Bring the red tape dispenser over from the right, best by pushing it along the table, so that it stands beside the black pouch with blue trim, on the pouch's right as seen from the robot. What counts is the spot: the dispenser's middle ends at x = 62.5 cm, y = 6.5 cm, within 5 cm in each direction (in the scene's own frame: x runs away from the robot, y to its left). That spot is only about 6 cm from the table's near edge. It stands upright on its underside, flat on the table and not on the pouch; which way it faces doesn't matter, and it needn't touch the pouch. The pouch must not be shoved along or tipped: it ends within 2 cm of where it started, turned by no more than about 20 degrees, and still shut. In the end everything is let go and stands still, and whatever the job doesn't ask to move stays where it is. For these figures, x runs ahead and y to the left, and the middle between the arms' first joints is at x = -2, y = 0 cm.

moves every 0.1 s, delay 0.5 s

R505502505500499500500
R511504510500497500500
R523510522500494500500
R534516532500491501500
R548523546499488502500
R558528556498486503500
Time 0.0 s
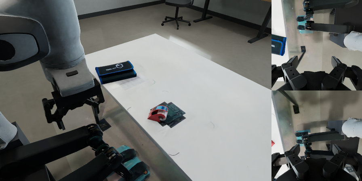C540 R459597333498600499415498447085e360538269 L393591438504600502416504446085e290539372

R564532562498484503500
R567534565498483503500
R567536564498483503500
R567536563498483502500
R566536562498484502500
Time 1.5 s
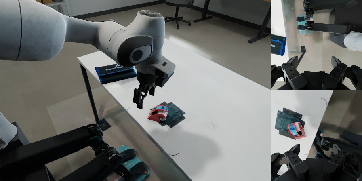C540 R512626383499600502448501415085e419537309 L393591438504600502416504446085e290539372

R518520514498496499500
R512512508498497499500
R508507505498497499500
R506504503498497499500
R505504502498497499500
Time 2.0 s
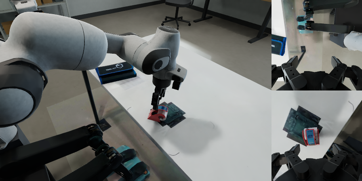C540 R525641395499600501457501410085e434549321 L393591438504600502416504446085e290539372

R504505501498498499500
R504506501498498499500
R504506501498498499500
R504506501498498499500
R504506501498498499500
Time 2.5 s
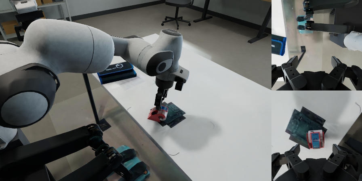C540 R527643397499600502458501409085e437552323 L393591438504600502416504446085e290539372

R504506501498498499500
R503506501
R503505502
R502503501
R502501501
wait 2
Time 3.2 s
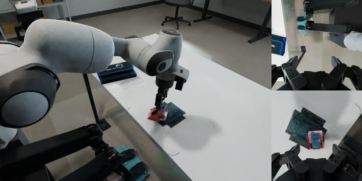C540 R528644397500600501459500409085e437552323 L393591438504600502416504446085e290539372

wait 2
R502505499
R502511499500499500500
R503521499500498500500
R504529499500497500500
R503531498
R502529497
R501521497
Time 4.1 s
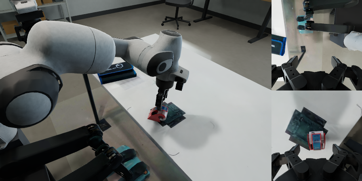C540 R528645397500600500460500408085e438554324 L393591438504600502416504446085e290539372

R500513496
R499505495500500500488
R499500495500500500488
R499498495500500499460
R499498496500500499460
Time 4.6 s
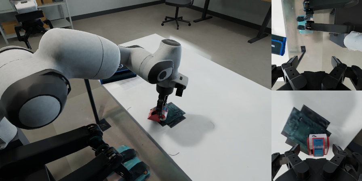C540 R529655398499600500463500407085e440557326 L393591438504600502416504446085e290539372

R498497496500500500460
R497497497501500500472
R493497500500500500475
R489497505500500500475
R480497514500501500475
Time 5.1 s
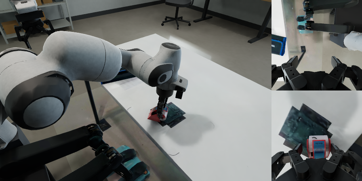C540 R530657398500600499463499407058e441558326 L393591438504600502416504446085e290539372

R473497522
R466497529
R462497532
R466497527500503500490
R467497526500503500490
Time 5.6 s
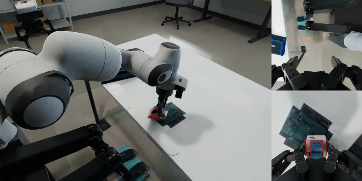C540 R529657400500600499464499407055e440558327 L393591438504600502416504446085e290539372

R467497525500504500490
R471497522500504500490
R470497524500504499490
R468498527500504499490
R471498525500504499490
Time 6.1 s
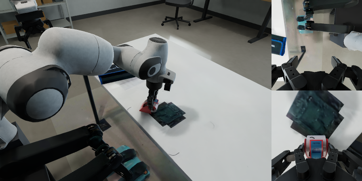C540 R517657413499600500466500406055e437558331 L393591438504600502416504446085e290539372

R470498528500504500490
R470498530500504500490
R475498527500504500490
R474498529500504500490
R472498530499504500490
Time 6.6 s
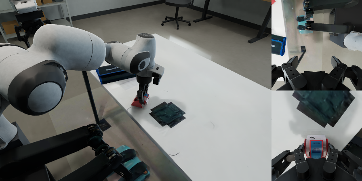C540 R506657423500600500466500406055e434558335 L393591438504600502416504446085e290539372

R479498523499504500490
R480498521499504500490
R482498519499504500490
R486498515499504500490
R489498512499504500490
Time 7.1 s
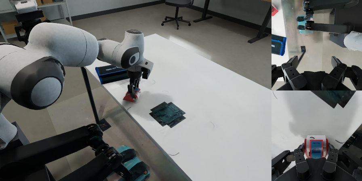C540 R495657434500600501466501406055e430559338 L393591438504600502416504446085e290539372

R494497507499504501522
R497496502499504501522
R499489500499504501522
R500483499499504500516
R499470498499504500511
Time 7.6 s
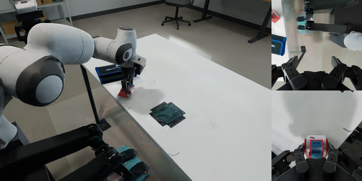C540 R488657442500600501466501406055e429561342 L393591438504600502416504446085e290539372

R498458498499504501508
R495447495499504501508
R493439492500504501500
R487440482500504501500
R481444474500504501500
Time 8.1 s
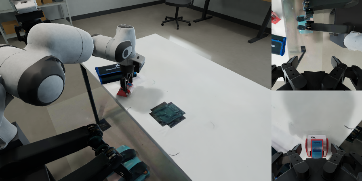C540 R488654443500600500466500406077e428562342 L393591438504600502416504446085e290539372

R479458471499504501500
R479472470499504502500
R481487475499504502500
R485496480499504503500
R488500484500504503500
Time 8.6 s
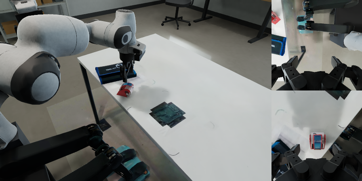C540 R488635443501600501466501406085e426558340 L393591438504600502416504446085e290539372

R490500487500504502500
R491498489500504502500
R491497490501504502500
R491496490501504502500
R491496490501504502500
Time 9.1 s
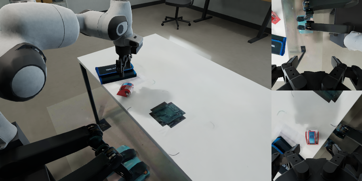C540 R485629438502600499466500406085e423552335 L393591438504600502416504446085e290539372

R491496490501504502500
R491496490501504502500
R491496490501504502500
R492497491501503502500
R493500492
R494503495
R495506497
R496507499
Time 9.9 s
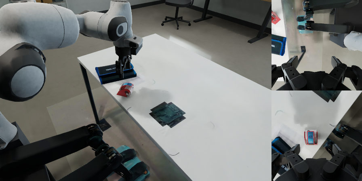C540 R485629437502600499464500407085e423551335 L393591438504600502416504446085e290539372

R496507500
R496506500
R497506500
R497506500
R497506500
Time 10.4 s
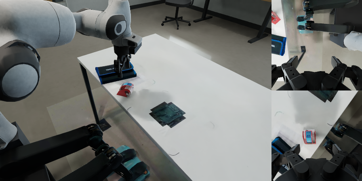C540 R484627435502600500463500407085e422549333 L393591438504600502416504446085e290539372

R497506500
R497505500
R497505501
R498503501
R498502501
R498502501
R499502501
R499502501
R499502501
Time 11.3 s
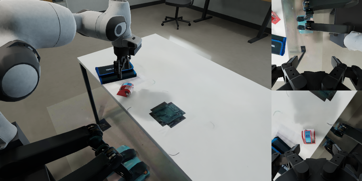C540 R483628435501600500463500407085e422549332 L393591438504600502416504446085e290539372

R499502501
R498502501
R499502501
hold
hold
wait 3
